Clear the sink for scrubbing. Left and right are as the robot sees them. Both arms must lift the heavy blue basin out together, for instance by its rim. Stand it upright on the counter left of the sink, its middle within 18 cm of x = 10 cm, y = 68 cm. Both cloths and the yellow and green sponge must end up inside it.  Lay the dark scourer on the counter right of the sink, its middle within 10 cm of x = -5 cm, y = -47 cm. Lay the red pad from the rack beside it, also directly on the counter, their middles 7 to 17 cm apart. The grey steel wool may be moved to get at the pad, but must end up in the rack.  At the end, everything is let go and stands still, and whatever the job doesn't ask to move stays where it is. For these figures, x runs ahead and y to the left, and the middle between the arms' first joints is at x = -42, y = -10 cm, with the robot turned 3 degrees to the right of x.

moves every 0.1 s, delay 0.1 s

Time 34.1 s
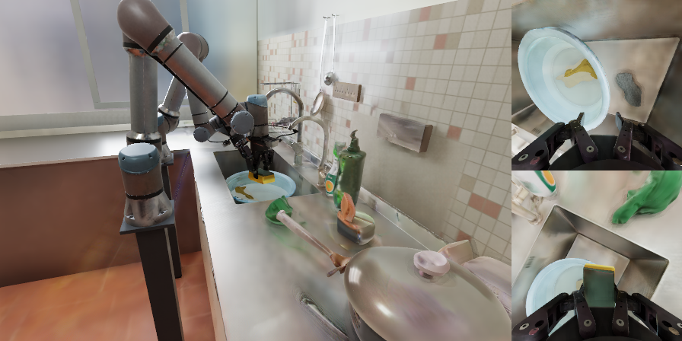C524 R502627508504600502427505432054 L492642586547586481475534590067

R485590558498476503490
R474612567498471503490
R475592554498476503490
R469591548498477503490
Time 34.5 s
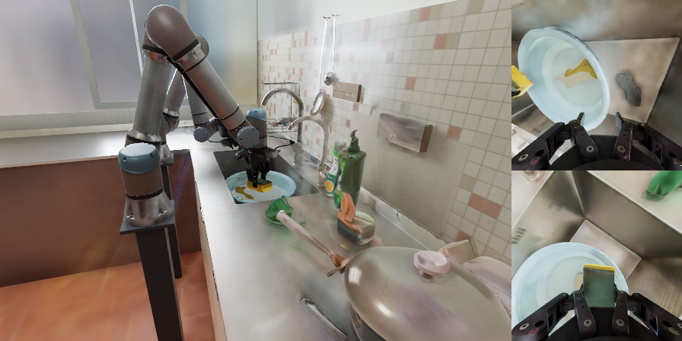C524 R498648522502600501442502419054 L492642586547586481475534590067

R472572536498482502490
R479552524499487501490
R486533515499492501490
R493519508499496500490
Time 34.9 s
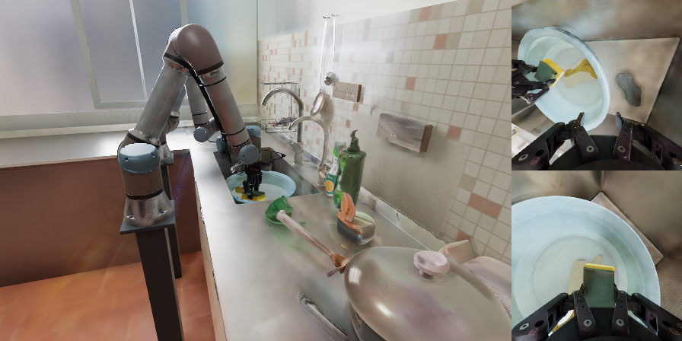C524 R492664530500600500454500411054 L492642586547586481475534590067

R497510503
R499505501
R500503500
hold
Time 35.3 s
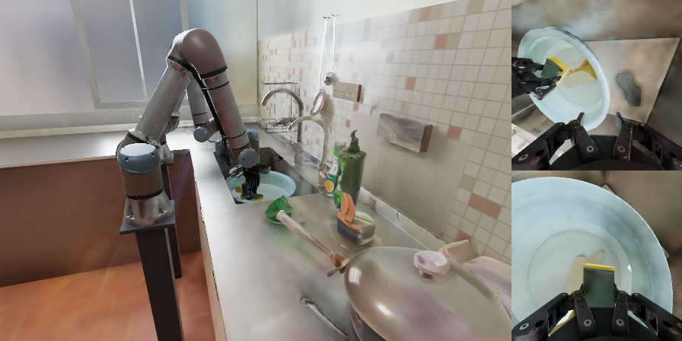C524 R491666531500600500455500411054 L492642586547586481475534590067

hold
hold
hold
hold
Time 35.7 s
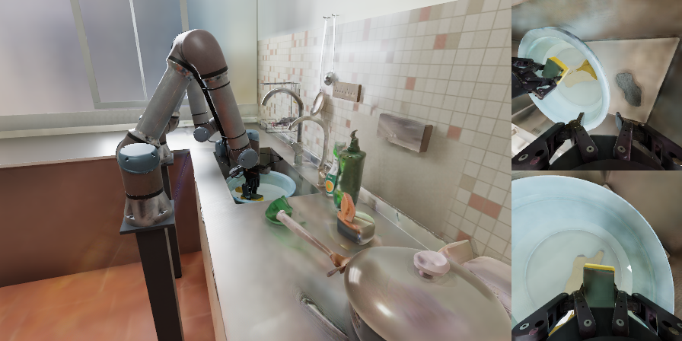C524 R491666531500600500455500411054 L492642586547586481475534590067

R500505500
R500511500
R500517500
R500521500
R500523500
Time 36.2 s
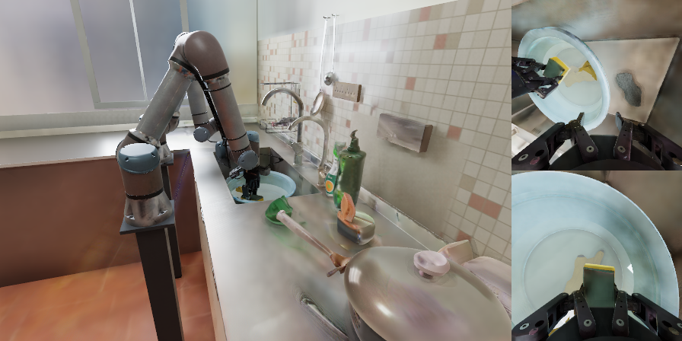C524 R492669531500600500455500411054 L492642586547586481475534590067

R500523500
R499523500
R498519499
R497514499500500501532
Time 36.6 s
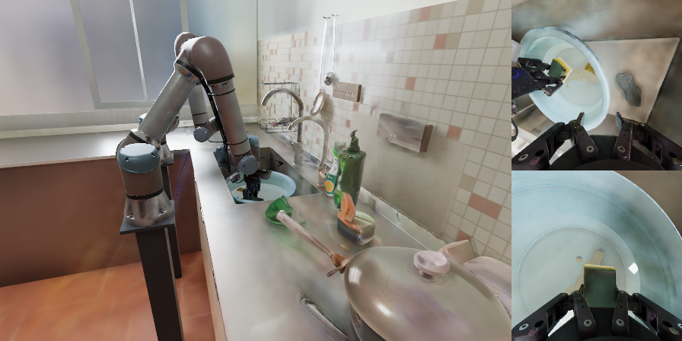C524 R492674531501600500455500411057 L492642586547586481475534590067

R497509499500500501531
R497506498500500501530
R497504498500500501529
R498502499500499501524
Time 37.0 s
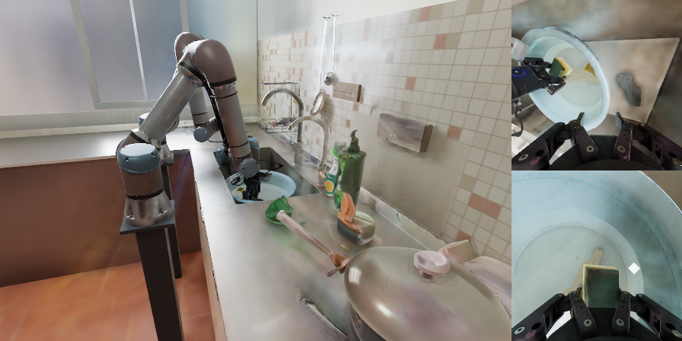C524 R492676531501600500455500411079 L492642586547586481475534590067

R499501500500499501509
hold
hold
hold
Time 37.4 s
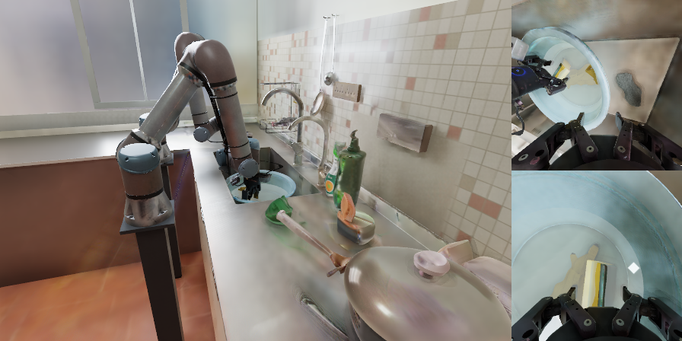C524 R491676531500600500456500410087 L492642586547586481475534590067

hold
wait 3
R500494500
R500488500
R500482500
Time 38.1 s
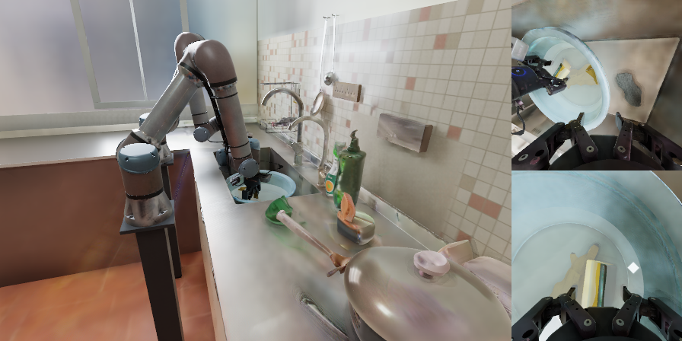C524 R492676531499600500456499410087 L492642586547586481475534590067

R500477500
R500476499
R500475499
R500476499
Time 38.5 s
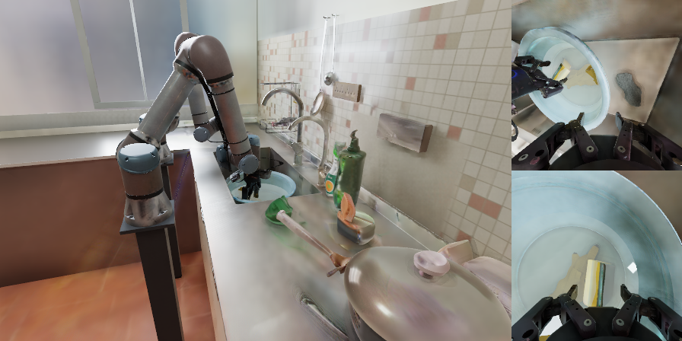C524 R492670531500600500456500410087 L492642586547586481475534590067

R500482499
R499488500
R499493500
R499496500
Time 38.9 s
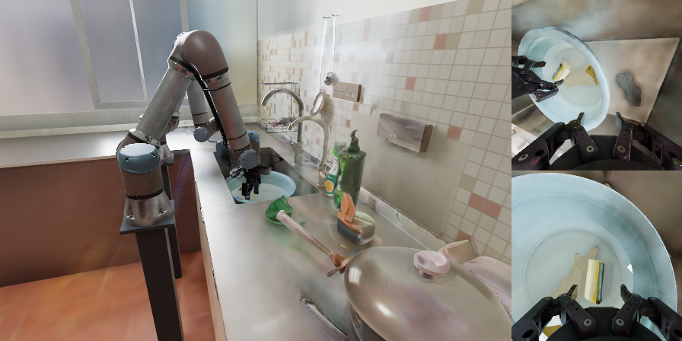C524 R492667531500600500456500410087 L492642586547586481475534590067

R499498500
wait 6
R503492498500504500500
R509469493500512500500
R514439485500523500500
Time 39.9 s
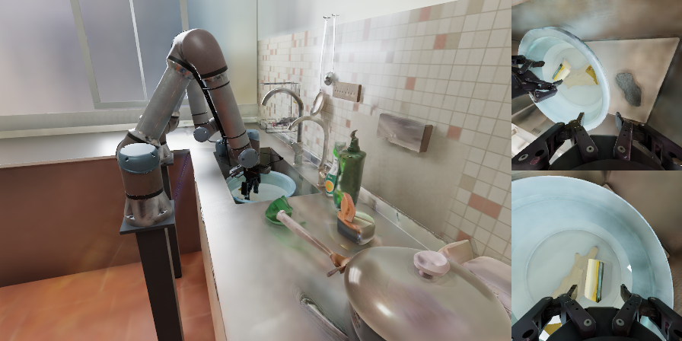C524 R492665531500600500454500411087 L492642586547586481475534590067

R517409475500533500500
R515391467500540500500
R509389464500541499500
R504407467500535499500
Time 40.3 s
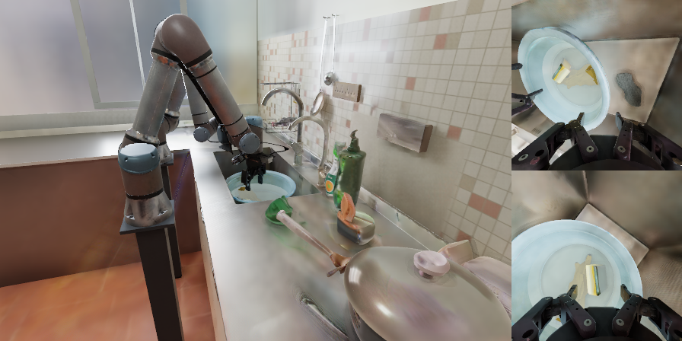C524 R495643525500600500432500427087 L492642586547586481475534590067

R500435476500524500500
R499461485500515500500
R500479491500508500500
R501490496500504500500
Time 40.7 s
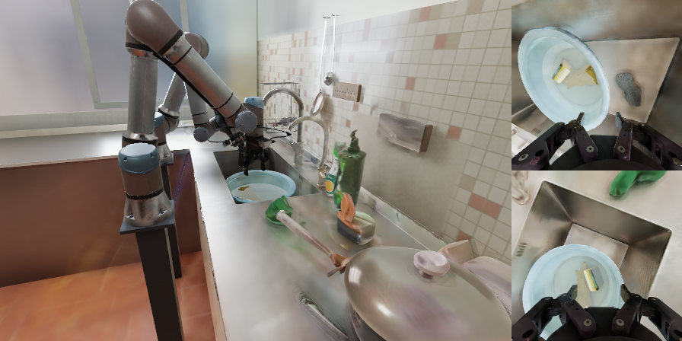C524 R495628519500600500419500441087 L492642586547586481475534590067

R501495498
R501498499
hold
hold
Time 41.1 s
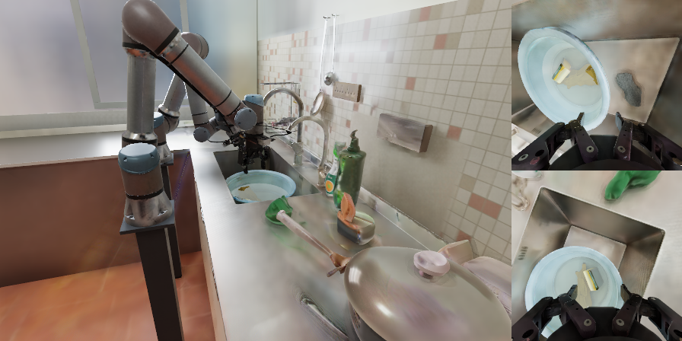C524 R495627519500600500418500443087 L492642586547586481475534590067

hold
R505499494500502500500
R518496475500508500500
R534492447500518500500
R549487415500528500500
R557482384500538500500
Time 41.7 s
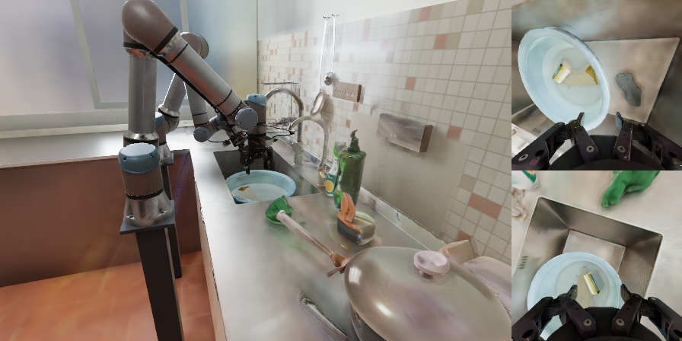C524 R501626511500600500413500451087 L492642586547586481475534590067

R545485401500532500500
R541484386500536500500
R533483378500538500500
R523487402500530500500
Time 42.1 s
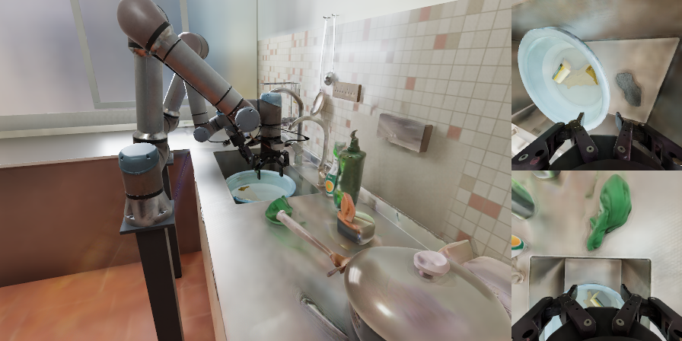C524 R512621484500600500402500478087 L492642586547586481475534590067

R517487397500531500500
R510488405500529500500
R505490420500524500500
R502493443500517500500
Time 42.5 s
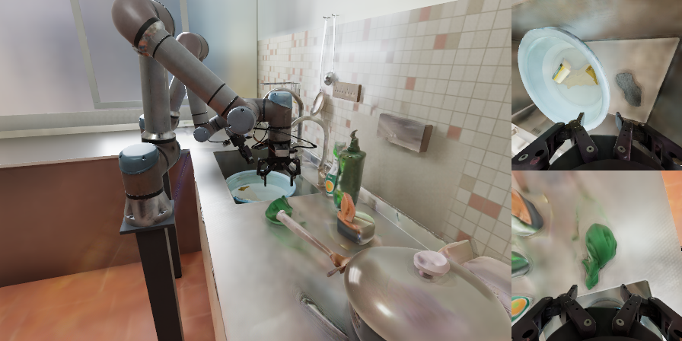C524 R517618460500600500400500504087 L492642586547586481475534590067

R500497465500511500500
R499499482500506501500
R498500492
R498501497
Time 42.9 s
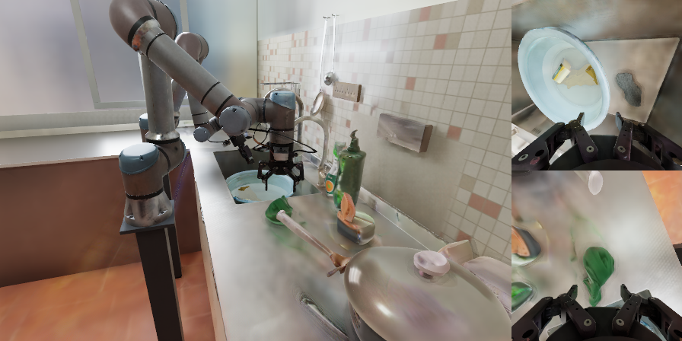C524 R517617452500600500401500513087 L492642586547586481475534590067

hold
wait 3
R501506501500502500500
R502512502500504500500
R503518503500506499500
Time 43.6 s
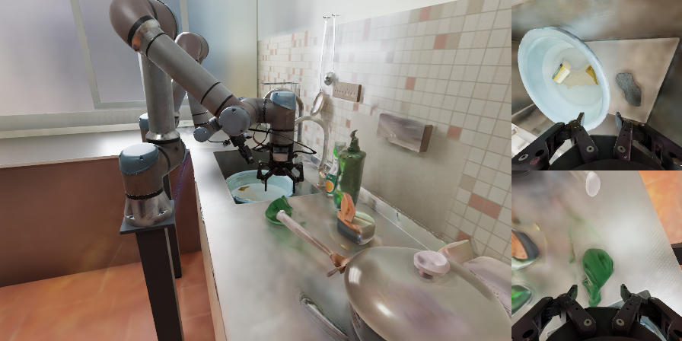C524 R517618451500600500401500515087 L492642586547586481475534590067

R503520504500507500500
R502522503500505500500
R501523503501504500500
R500525502
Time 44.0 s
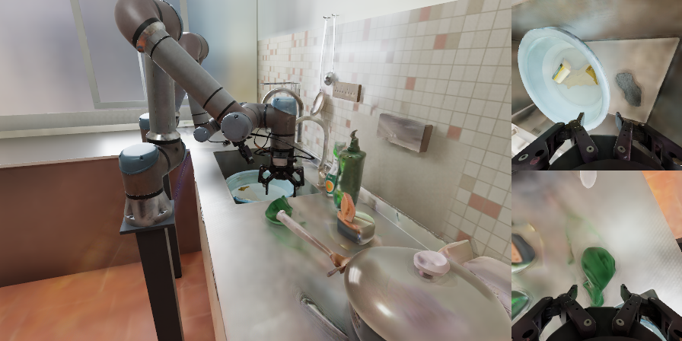C524 R517622452500600500402500520087 L492642586547586481475534590067

R500525502
R499526501
R499525501
R499523501
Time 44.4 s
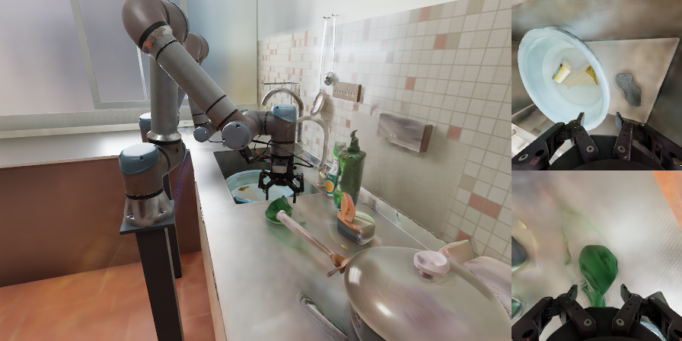C524 R517628452500600500402500521087 L492642586547586481475534590067

R499518501
R499512501500500500460
R499508501500500500460
R499504501500500500460
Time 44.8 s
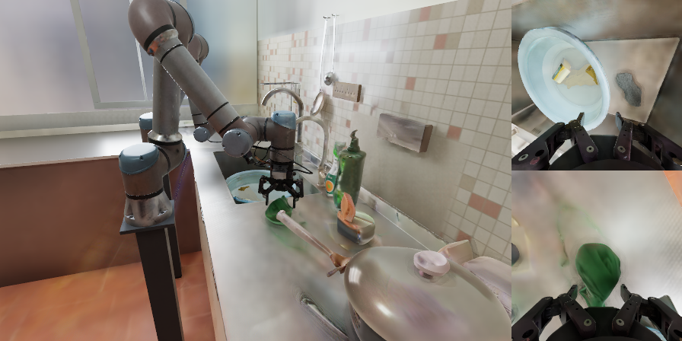C524 R517632452500600500402500521087 L492642586547586481475534590067

R499503501
R499502501500499500460
R499501501500499500460
R500501501500499500460
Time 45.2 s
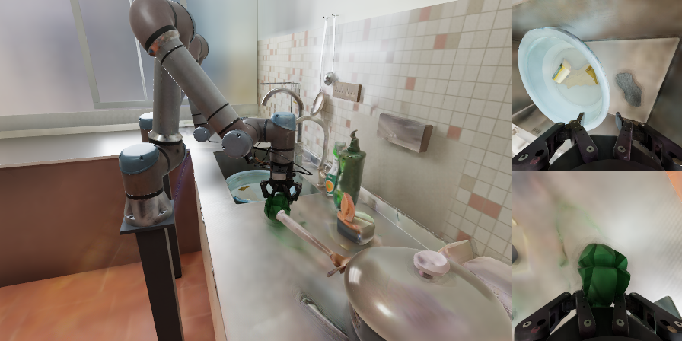C524 R517633452500600500402500521048 L492642586547586481475534590067

R500500500500500500460
R500500500500500500460
R500500500500500500460
R500500500500500500460
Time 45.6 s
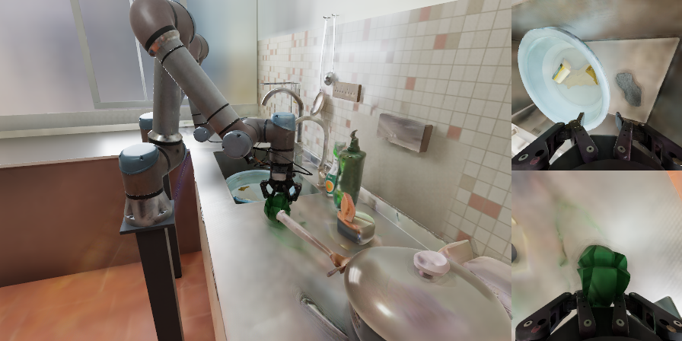C524 R517633452500600500402500521046 L492642586547586481475534590067

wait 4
R500494500
R500488500
R500482500
R501477499
R501475499
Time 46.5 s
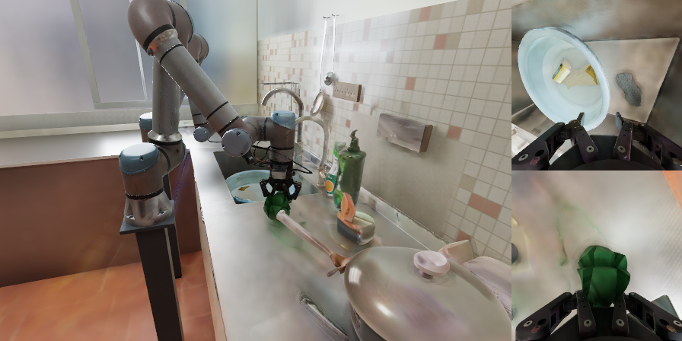C524 R517630452500600500402500521046 L492642586547586481475534590067

R501474499
R501476499
R501481500
R501487500
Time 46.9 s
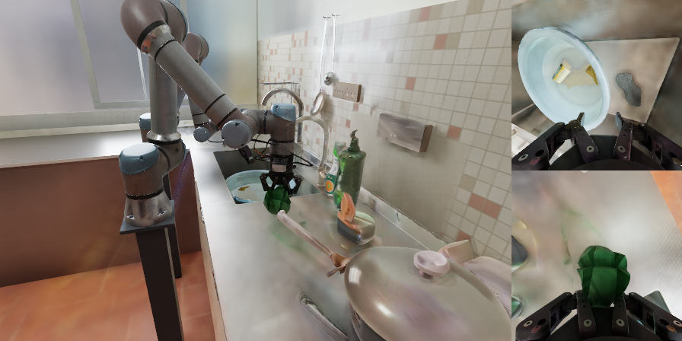C524 R517625452500600500402500520046 L492642586547586481475534590067

R501492500
R501496499
R501497499
hold
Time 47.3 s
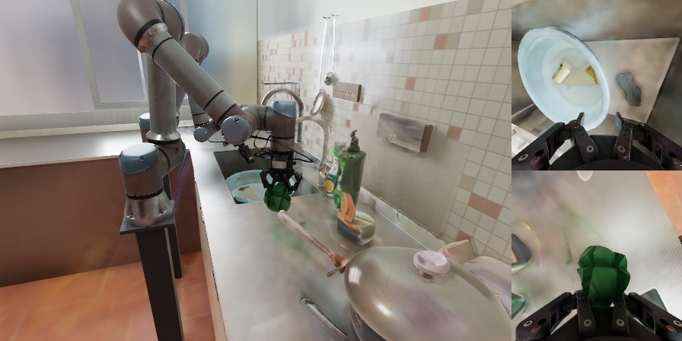C524 R517623452500600500402500520046 L492642586547586481475534590067

hold
hold
hold
hold
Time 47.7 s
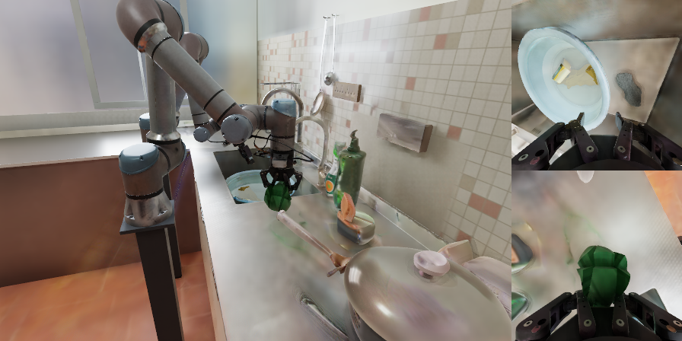C524 R517622452500600500402500521046 L492642586547586481475534590067

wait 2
R500501509500498500490
R499502532500493500490
R496504565500485500490
R488505602500477500490
R476506634500470500490
R477505613500475500490
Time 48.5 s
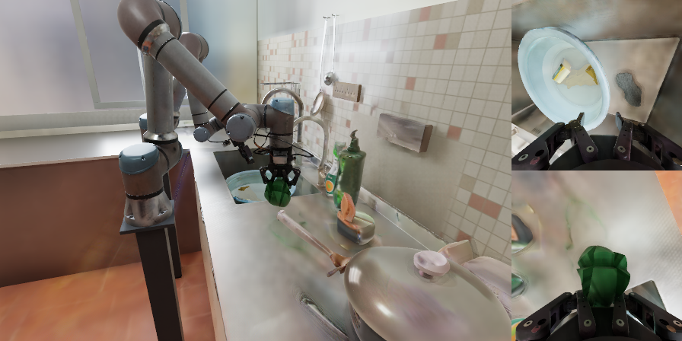C524 R516623469500600500400500507046 L492642586547586481475534590067

R463506625500471500490
R450506629500470500490
R457505603500476500490
R448505604500475500490
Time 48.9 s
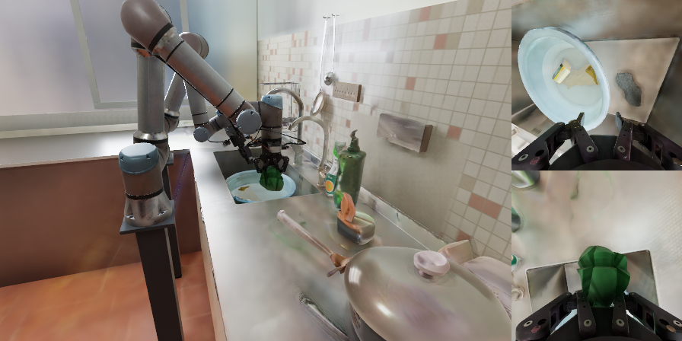C524 R508625499500600500401500483046 L492642586547586481475534590067

R446505592500477500490
R451504576500480500490
R463503554500486500490
R476502533500491500490
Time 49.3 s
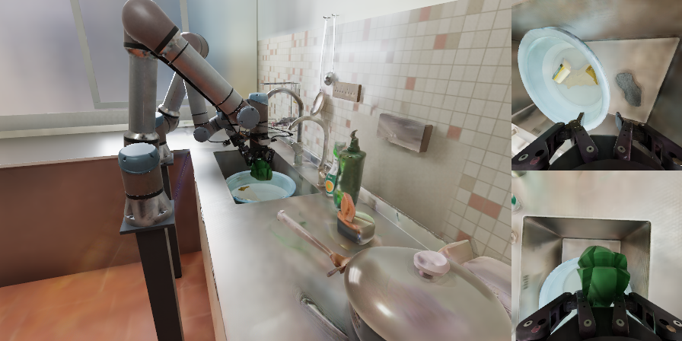C524 R497626520500600500406500466046 L492642586547586481475534590067

R487502518500495500490
R493501509
R497501505
R498501502
